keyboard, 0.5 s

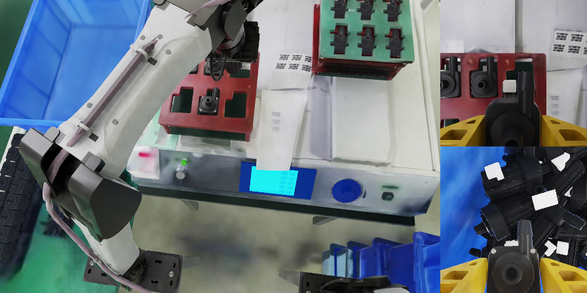R 502 512 -49, 21 98 3, 13 0 -99, 40. L -6 487 369, 7 89 46, 99 -1 -12, 40. Camera 880, -5 94 33, 100 6 0

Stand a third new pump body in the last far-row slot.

R> d8 f32 s7 k1 e2 j6 x40 L> d9 f19 w11 k1 x40
